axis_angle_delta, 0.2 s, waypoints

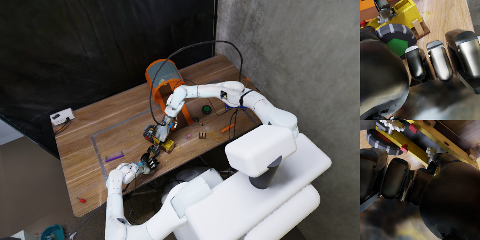R 463 104 82, -1 -14 -99, 23 -96 13, 0, tips 41 -153 235, 40 -158 235, 32 -137 143, 51 -142 133, 63 -143 118. L 426 180 71, 42 -91 0, -31 -14 -94, 69, tips -50 128 237, -52 211 237, -17 148 143, 1 156 132, 19 160 122. Camera -127 333 1249, 48 -28 -83, -50 -86 0

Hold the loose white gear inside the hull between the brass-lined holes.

right position: 0.0 0.0 0.0; thumb: 0.0 0.0 0.0; index: 0.0 0.0 0.0
left position: 0.3 -0.7 0.0; rotation: 0.15 -0.25 -0.96 0.1; gripper: 2.7; thumb: 0.0 -0.1 0.0; index: 0.0 0.0 0.0; little: 0.0 0.0 0.0
